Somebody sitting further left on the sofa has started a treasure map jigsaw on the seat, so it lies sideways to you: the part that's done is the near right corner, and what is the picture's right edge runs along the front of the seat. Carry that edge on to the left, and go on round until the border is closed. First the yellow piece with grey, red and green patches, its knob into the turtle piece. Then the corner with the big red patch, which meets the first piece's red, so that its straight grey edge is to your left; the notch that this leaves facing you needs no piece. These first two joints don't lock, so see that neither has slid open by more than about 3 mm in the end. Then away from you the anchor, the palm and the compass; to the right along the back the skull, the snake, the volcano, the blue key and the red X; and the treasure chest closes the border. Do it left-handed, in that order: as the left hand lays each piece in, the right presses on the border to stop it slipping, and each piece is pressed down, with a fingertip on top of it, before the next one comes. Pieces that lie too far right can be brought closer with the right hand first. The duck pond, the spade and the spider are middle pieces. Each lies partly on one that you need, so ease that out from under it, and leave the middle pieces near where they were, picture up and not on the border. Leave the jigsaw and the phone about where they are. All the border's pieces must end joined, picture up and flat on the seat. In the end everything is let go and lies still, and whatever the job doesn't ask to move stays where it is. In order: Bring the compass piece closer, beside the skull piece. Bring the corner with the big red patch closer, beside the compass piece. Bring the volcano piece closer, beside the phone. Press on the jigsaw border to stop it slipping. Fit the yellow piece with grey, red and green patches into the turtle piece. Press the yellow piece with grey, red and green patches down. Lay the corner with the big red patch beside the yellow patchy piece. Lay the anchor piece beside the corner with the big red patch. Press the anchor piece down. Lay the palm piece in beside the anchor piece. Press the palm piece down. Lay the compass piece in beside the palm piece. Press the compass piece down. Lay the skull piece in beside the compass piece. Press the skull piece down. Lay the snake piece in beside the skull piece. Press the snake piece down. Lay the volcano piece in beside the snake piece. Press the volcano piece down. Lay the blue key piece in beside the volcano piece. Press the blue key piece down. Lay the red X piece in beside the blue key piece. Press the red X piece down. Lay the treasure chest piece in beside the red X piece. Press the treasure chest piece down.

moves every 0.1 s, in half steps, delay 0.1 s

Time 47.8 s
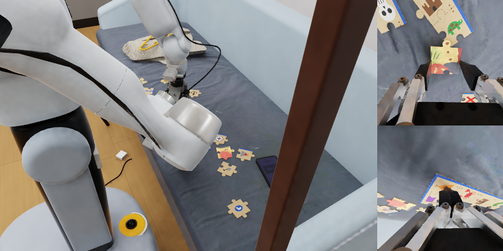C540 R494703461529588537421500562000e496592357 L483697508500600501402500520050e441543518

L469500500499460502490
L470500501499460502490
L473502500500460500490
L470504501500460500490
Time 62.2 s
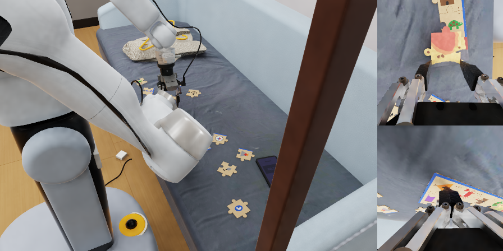C540 R494703462529588537421500562000e491597354 L475695514507597475404499470050e413553529

L466506533e468506507
L478510523500496500490
L484514519
L483516521500496500490
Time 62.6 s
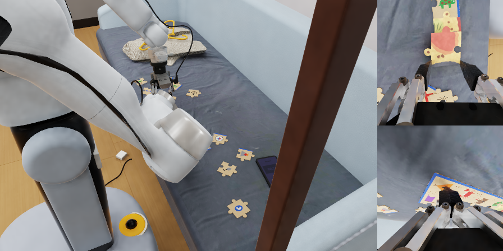C540 R494703462529588537421500562000e491597354 L468697520508597476405499468050e408553531

L485512517
L489510514
L489508513
L490508511500498500490
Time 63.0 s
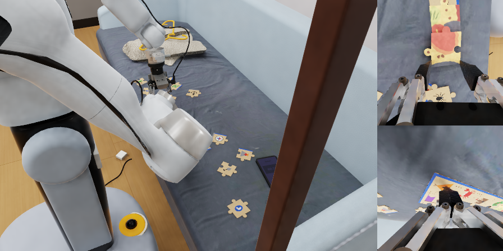C540 R494703462529588537421500562000e491597354 L465699523508597476406499467050e407555530

L490508511
L490508511
L493506510
L496502505
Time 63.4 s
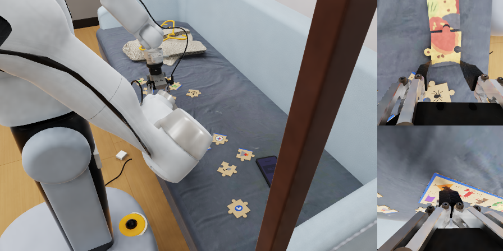C540 R494703462529588537421500562000e491597354 L464701525508597476406499466050e407556530

hold
hold
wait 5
L500500500502500501490
L502502501505500503490
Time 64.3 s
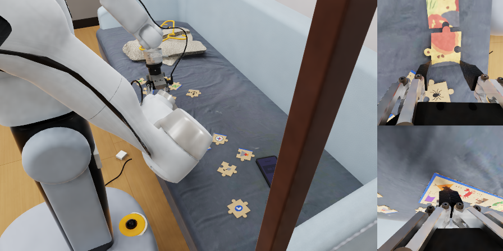C540 R494703462529588537421500562000e491597354 L463701526508597476406499466050e406556530

hold
L504502497
L502502496
L502504496
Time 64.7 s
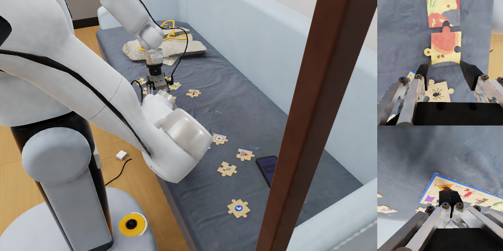C540 R494703462529588537421500562000e491597354 L463701526507597478406499466050e407556530

L503502495
L503502493
L503502493
L503502493
L503500493
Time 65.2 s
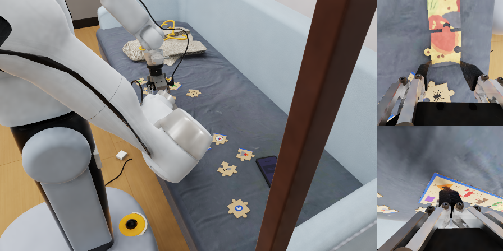C540 R494703462529588537421500562000e491597354 L464702525507597478406499466050e407556530

L503500493
L503500493
L504500495
L504500495
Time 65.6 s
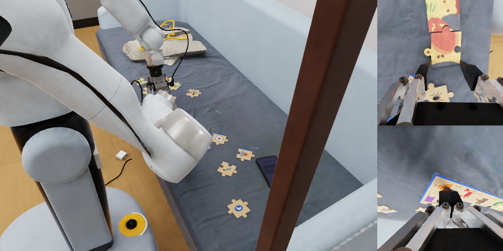C540 R494703462529588537421500562000e491597354 L464702524507597478406499466050e407556530

L504500497
L504500497
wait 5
L502500501500500500514
L502500501500500500512
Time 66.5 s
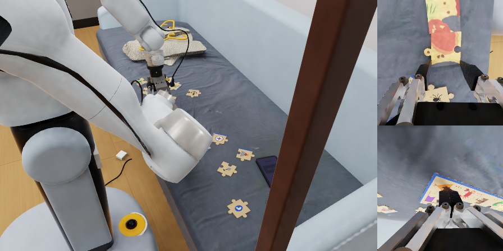C540 R494703462529588537421500562000e491597354 L464702523507597478406499466051e408556530

L500500500500500500509
hold
hold
hold
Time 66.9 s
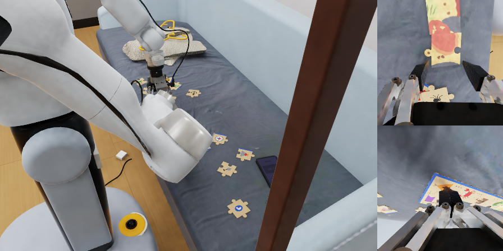C540 R494703462529588537421500562000e491597354 L464702523507597478406499466061e408556530

hold
L500492500
L500486500
L505490489500500500460
L507500481500500500460
L508502475498502499468
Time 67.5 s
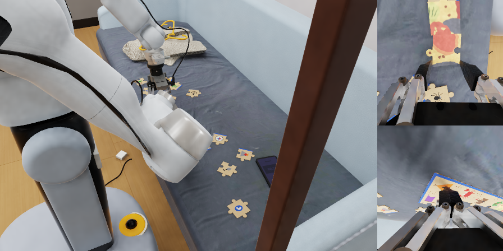C540 R494703462529588537421500562000e491597354 L465700523507597478406499466041e407555530

L509502478498502499487
L505504480
L506506483
L504508482
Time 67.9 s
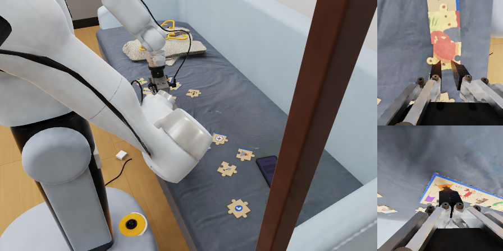C540 R494703462529588537421500562000e491597354 L466701520507597478406499466019e408555530

L503506486
L500504491
L500504496
L499506497
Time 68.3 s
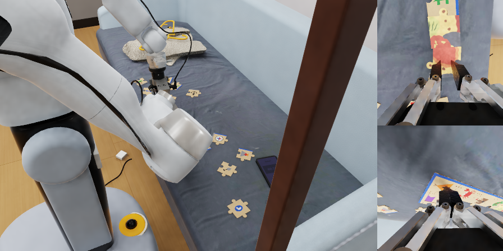C540 R494703462529588537421500562000e491597354 L467701518507597478406499466019e409556530

L499506497
L499504497
L500504496
L500502496
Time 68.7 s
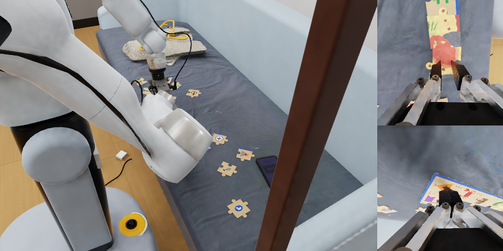C540 R494703462529588537421500562000e491597354 L467702518507597478406499466019e409556530

L499502497
hold
L501496498
L501490498
L510474512504508497500
L517462528505514494500
L513472524507556486540
L499490511510594480540
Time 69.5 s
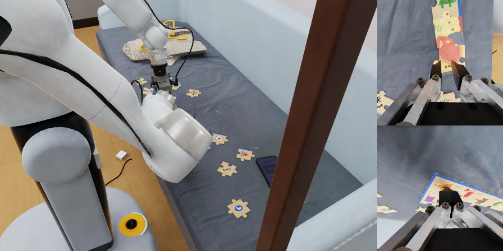C540 R494703462529588537421500562000e491597354 L470697520509597479402504479024e409553530

L495500502510606478537
L497500501510606478518e507494499
L497498501510606478507e504494500
L501498498509604478500
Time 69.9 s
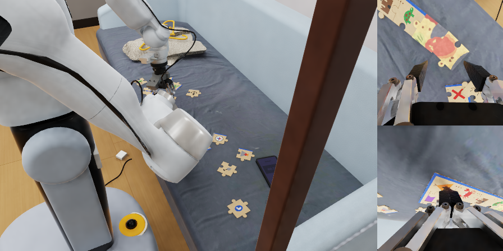C540 R494703462529588537421500562000e491597354 L470697521509598480418519554065e411550531

L513492524511574483500
L529486550511544486500
L543488567514534485500
L544494570515532487500
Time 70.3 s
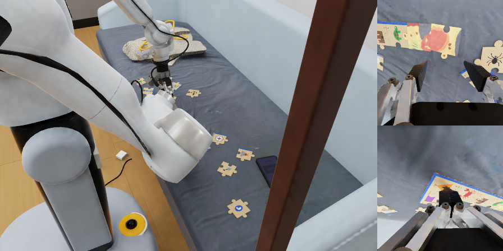C540 R494703462529588537421500562000e491597354 L474695526512598482456522587065e414549530

L544498566515532487500
L545498568515534487500
L540500568515534487500
L542498569517534488500
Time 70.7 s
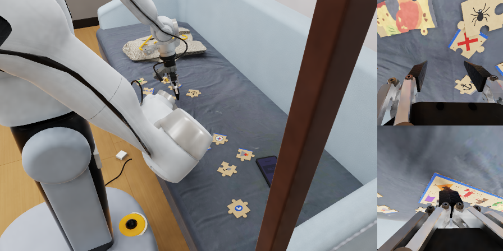C540 R494703462529588537421500562000e491597354 L483695538518598487481516597065e420550528

L537502565516530490500
L531504555513526491500
L520506545512522494500
L516510536511516496500
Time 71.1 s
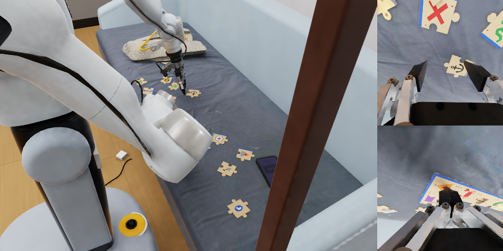C540 R494703462529588537421500562000e491597354 L490695549523597492503508600065e425552525

L513512528508512497500
L509512522505510498500
L507510521505508498500
L506508519505508498500
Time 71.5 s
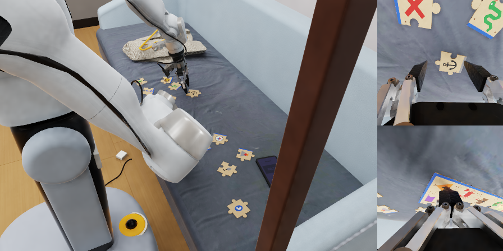C540 R494703462529588537421500562000e491597354 L493697553525597494511503599065e428556522

L504508515504506500500
L504508515504506500500
L506508514505508498500
L503506512504506497500
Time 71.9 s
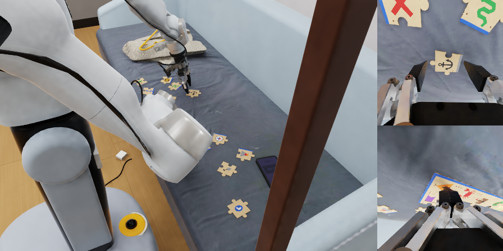C540 R494703462529588537421500562000e491597354 L495699556525597495516501599065e430559521

L500502509
L497500505
hold
hold
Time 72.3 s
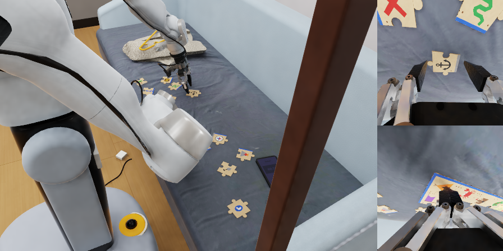C540 R494703462529588537421500562000e491597354 L495699556526596495518500598065e430560520

L499498506
L500498504
hold
hold
hold
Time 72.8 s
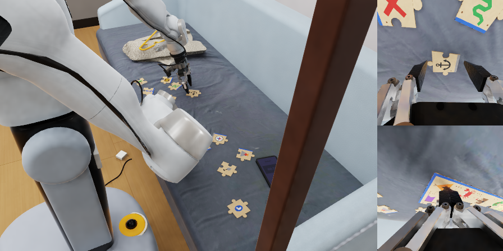C540 R494703462529588537421500562000e491597354 L495699557526596496518500598065e430560520

hold
L499506502
L502512501
L501518498
L503518495
L502512496
